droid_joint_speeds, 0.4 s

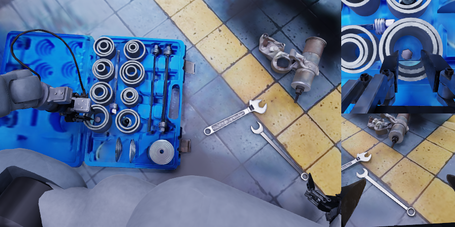R joints -121 49 44 114 32 -3 -7, 300 -341 236, 78 20 -59, 26 -97 2, 101. L joints 91 -9 -2 -94 -21 -1 28, 214 392 121, 13 -36 -92, -94 -35 0, 28. Camera 94 58 1203, 20 9 -98, 39 -92 0

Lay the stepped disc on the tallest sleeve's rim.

[0.00, 0.00, 0.00, 0.00, 0.00, 0.00, 0.00, 0.00, -0.17, -0.13, 0.00, -0.24, 0.43, 0.13, 0.26, 0.50]
